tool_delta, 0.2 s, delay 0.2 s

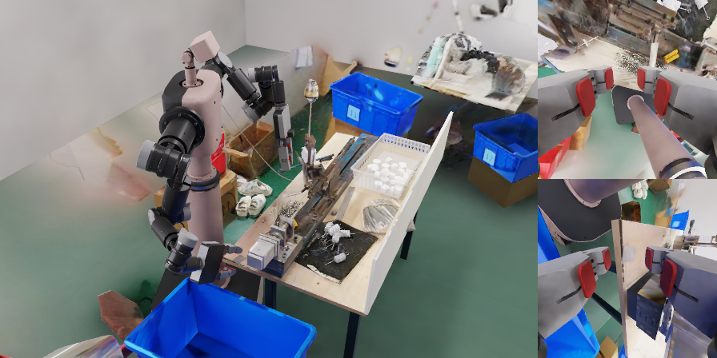R -136 1329 1370, 40 61 69, 31 -79 52, 71. L 83 1137 1768, 13 98 -16, -25 -13 -96, 51. Camera 1346, 0 56 83, 100 0 0

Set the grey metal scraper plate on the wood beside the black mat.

R500500500500500500501 L500500500500500500504
